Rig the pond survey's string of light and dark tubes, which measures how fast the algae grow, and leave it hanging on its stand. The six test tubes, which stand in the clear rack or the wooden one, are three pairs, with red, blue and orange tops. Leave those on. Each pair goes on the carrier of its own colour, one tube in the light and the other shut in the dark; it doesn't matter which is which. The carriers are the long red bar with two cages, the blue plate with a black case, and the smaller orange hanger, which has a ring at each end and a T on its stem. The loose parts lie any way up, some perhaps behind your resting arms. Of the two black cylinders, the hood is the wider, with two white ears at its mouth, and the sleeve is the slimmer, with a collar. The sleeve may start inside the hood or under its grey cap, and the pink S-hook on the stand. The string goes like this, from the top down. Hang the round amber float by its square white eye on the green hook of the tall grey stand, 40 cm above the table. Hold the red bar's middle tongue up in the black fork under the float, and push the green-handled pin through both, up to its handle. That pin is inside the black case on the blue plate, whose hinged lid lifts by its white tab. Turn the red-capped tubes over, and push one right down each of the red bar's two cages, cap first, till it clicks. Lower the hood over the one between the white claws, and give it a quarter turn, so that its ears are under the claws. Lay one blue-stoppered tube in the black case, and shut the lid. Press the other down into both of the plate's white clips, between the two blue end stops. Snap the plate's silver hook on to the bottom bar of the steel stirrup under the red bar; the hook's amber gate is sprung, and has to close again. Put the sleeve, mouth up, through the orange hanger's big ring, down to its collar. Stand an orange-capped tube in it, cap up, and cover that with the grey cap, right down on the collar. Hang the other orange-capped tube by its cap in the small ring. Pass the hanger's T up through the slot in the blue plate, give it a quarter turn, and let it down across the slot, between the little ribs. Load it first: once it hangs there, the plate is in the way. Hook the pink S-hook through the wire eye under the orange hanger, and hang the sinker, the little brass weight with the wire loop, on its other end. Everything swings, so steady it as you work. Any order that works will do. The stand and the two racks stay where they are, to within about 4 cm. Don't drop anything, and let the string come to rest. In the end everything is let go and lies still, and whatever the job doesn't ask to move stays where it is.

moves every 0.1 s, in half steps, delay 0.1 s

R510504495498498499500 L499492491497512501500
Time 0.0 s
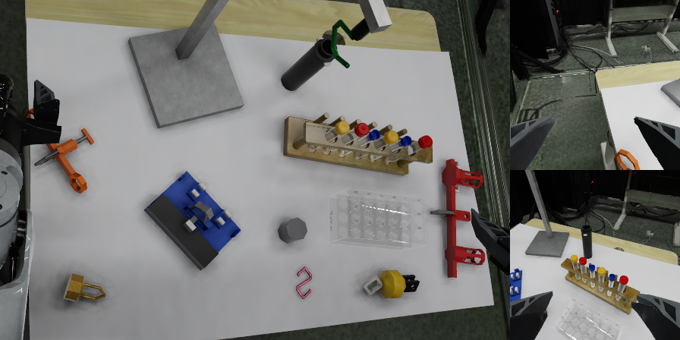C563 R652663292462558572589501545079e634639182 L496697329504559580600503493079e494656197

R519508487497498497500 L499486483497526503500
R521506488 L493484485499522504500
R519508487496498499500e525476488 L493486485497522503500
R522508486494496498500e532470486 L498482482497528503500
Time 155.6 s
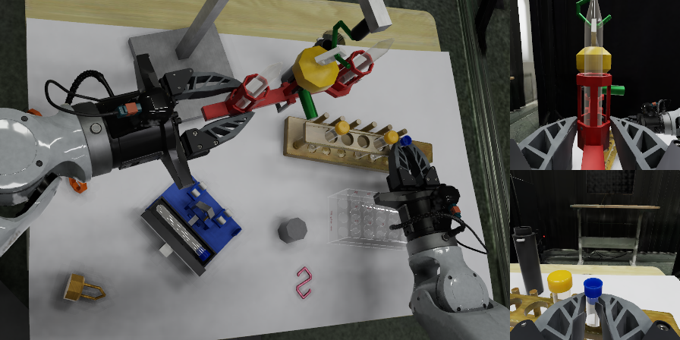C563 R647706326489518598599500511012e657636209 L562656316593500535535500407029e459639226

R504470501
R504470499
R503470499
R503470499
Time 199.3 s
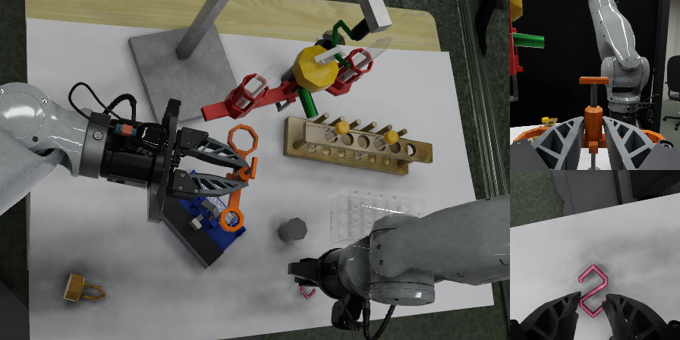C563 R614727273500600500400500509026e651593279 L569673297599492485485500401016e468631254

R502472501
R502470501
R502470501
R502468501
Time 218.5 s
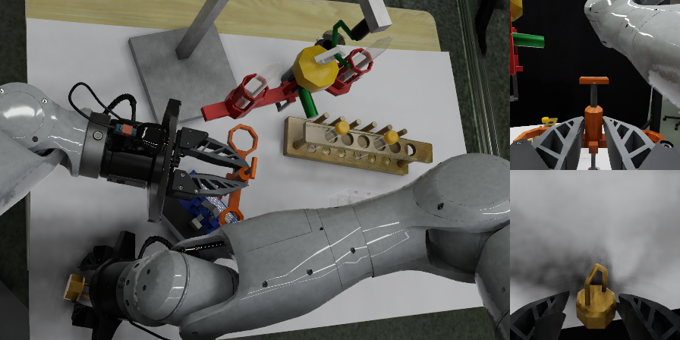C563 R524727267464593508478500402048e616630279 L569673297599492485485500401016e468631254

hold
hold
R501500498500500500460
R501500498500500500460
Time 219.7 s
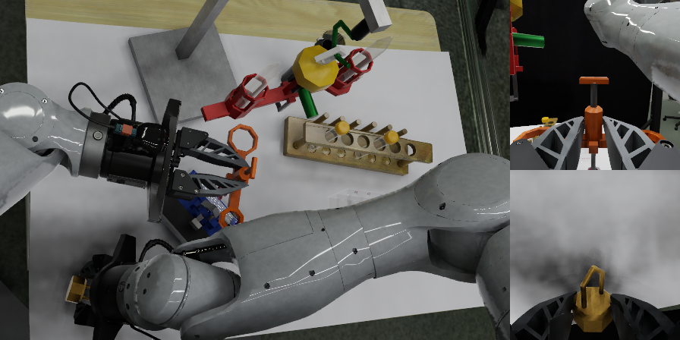C563 R524725265465593507479499402034e616630280 L569673297599492485485500401016e468631254

R498476506
R499472504
R496466505
R498468506
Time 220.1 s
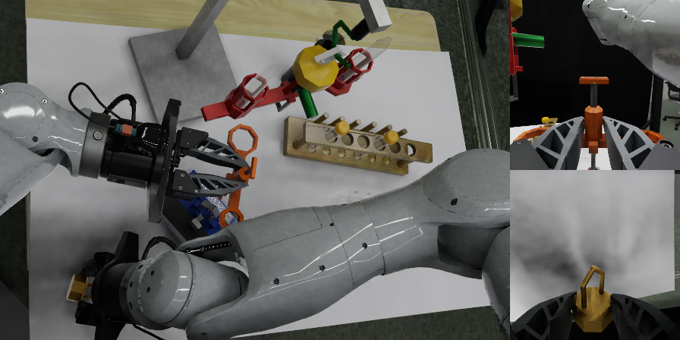C563 R524720265465593507479499402034e618628281 L569673297599492485485500401016e468631254

R498468506
R499470504
R497480503
R498492506e497488509
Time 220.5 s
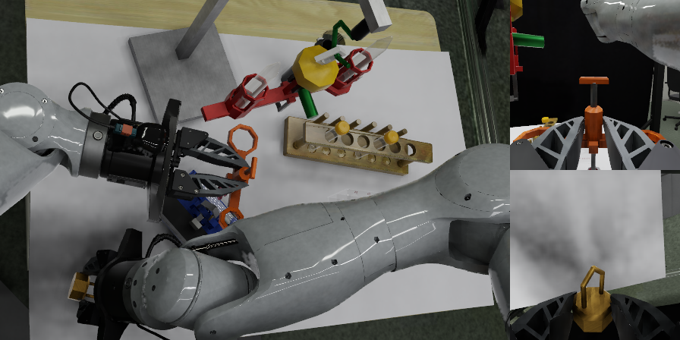C563 R524715266465593507479499402034e619627281 L569673297599492485485500401016e468631254

R499498504e497488508
R499498504
hold
hold
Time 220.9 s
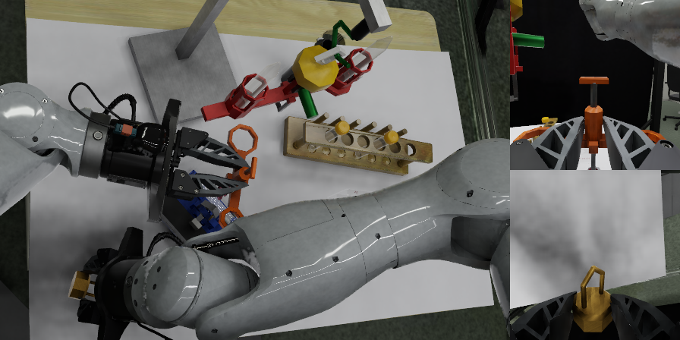C563 R524714266465593507479500402034e619625282 L569673297599492485485500401016e468631254

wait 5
R511498498496504499490
R523498495492510497490
R529496495492514497490
R530496493491514497490
R529496491489512496490
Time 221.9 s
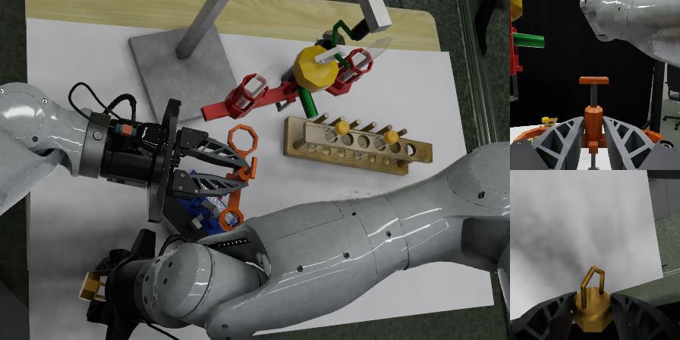C563 R528714265467594505472496404034e622625282 L569673297599492485485500401016e468631254

R530496493491512495490
R530498493491512495490e519490500
R530498491491512497490e519490500
R531496496493512496490
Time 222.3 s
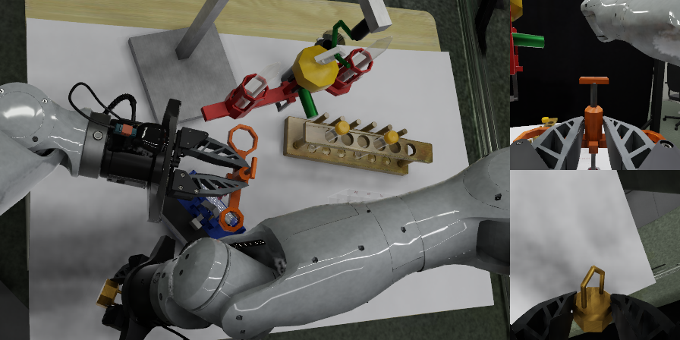C563 R534713263470595501463489408034e626624281 L569673297599492485485500401016e468631254

R531496496491512495490
R527496495491512497490
R529496495491514497490
R530496493491514495490
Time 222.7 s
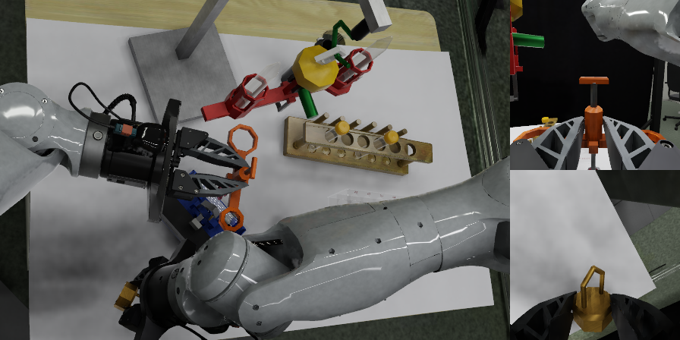C563 R540712262473596498455485412034e631623280 L569673297599492485485500401016e468631254

R530496493491512495490
R528496493491512497490
R528498493491514497490
R530498493489514494490
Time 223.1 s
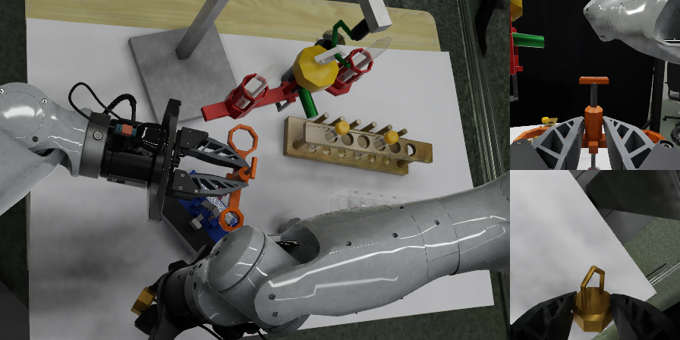C563 R546711260475597494447481417034e636622278 L569673297599492485485500401016e468631254

R530496493489514494490
R529496495491514497490
R523498495492510497490
R523498493491512497490
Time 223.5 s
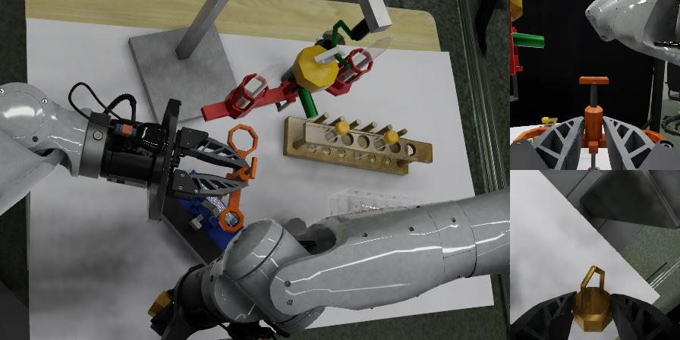C563 R551711259478597489439477424034e640621277 L569673297599492485485500401016e468631254

R525496494489514496490
R531496496489516494490
R528496497489516494490
R527496495487518495490
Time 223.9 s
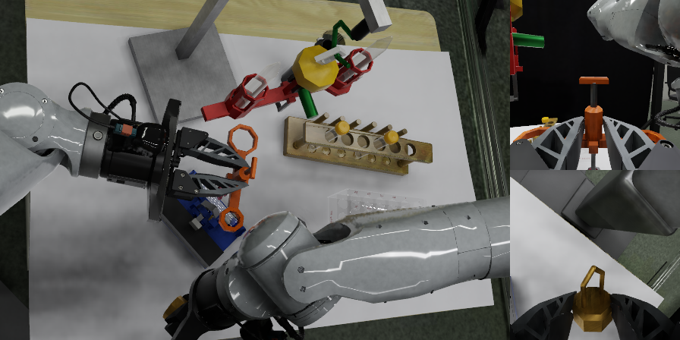C563 R556710257479596483431474433034e644619275 L569673297599492485485500401016e468631254

R528498497487518495490
R531498496487518495490
R522498497491514497490
R522496497489516496490
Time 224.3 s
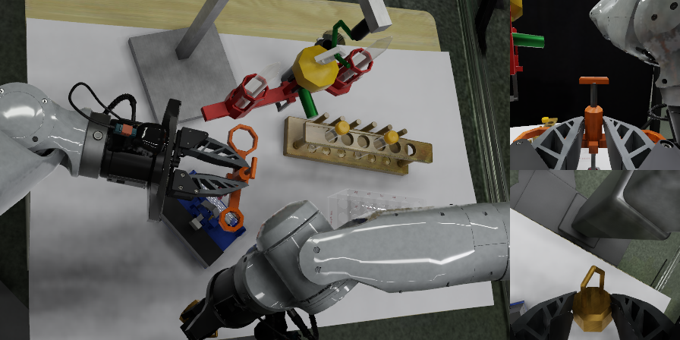C563 R561709256480595478423471443034e648618273 L569673297599492485485500401016e468631254

R525496496484520497490
R526498498485520495490
R527498501483524494490
R530498500481528494490
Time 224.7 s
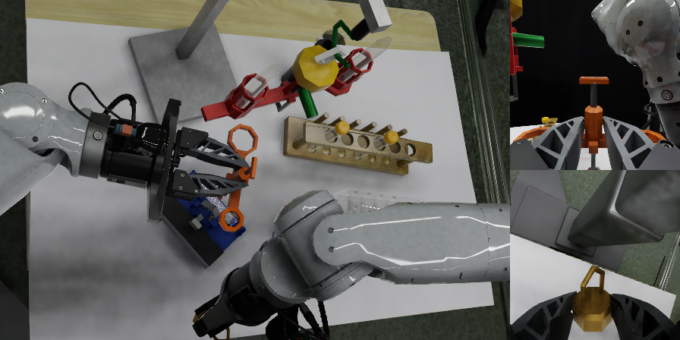C563 R567709255480593469415468459034e652616270 L569673297599492485485500401016e468631254

R521500505489520496490
R518498504486520497490
R521496501478528497490
R527496507477532494490
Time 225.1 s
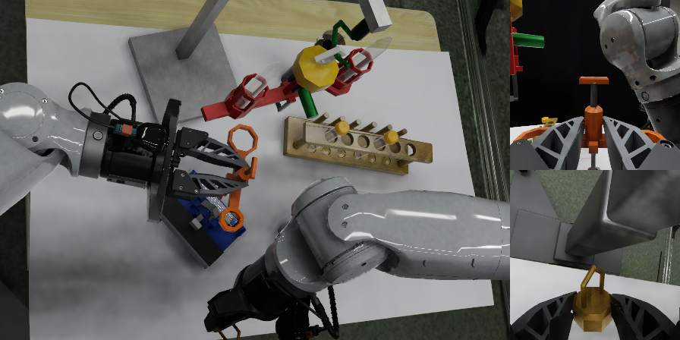C563 R571708255477589462408467478034e656614268 L569673297599492485485500401016e468631254

R525496508479532495490
R521496512478532497490e520496477
R520494515477532499490
R518494515475532498490
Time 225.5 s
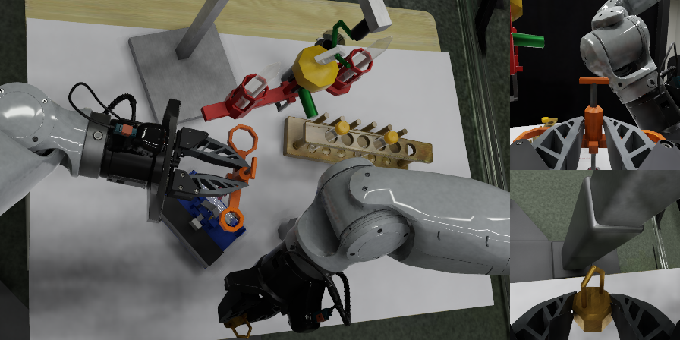C563 R575706256469583453406468505034e660612265 L569673297599492485485500401016e468631254

R516494516475532498490
R512494521477532499490
R511494523479532499490
R510494527478532501490
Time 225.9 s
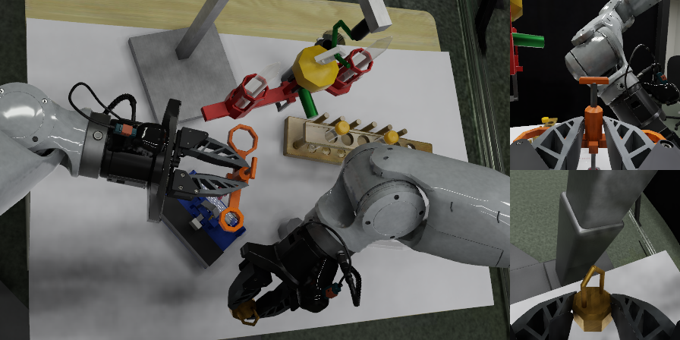C563 R577704259458574447409472532034e662611263 L569673297599492485485500401016e468631254

R507494530478532501490
R506498521487520500490
R504498520489516501490
R502496524486520504490
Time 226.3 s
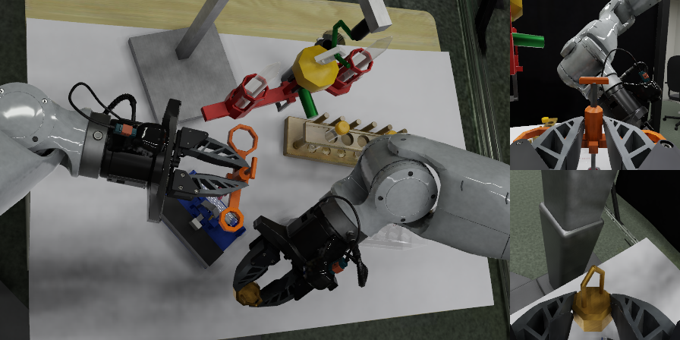C563 R578703263449568447416476549034e662611262 L569673297599492485485500401016e468631254

R503498528486522504490
R501500528487520502490
R499500529489518502490
R499500529488518504490
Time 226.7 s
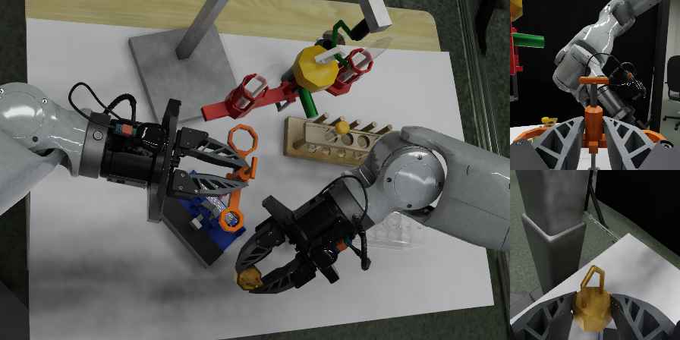C563 R578702268440561449425480563034e662611262 L569673297599492485485500401016e468631254

R499500523490514503490
R500502523493514502490
R497500528490514503490
R496500530490516505490
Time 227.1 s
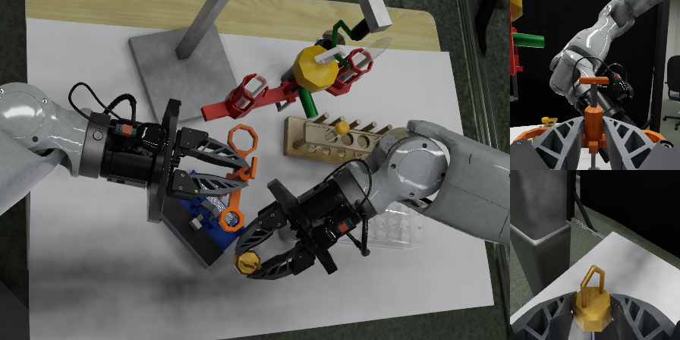C563 R577702274432556452434484574034e661612262 L569673297599492485485500401016e468631254

R496500530492516504490
R500502519493510502490
R497502520495510502490
R495502526494512504490
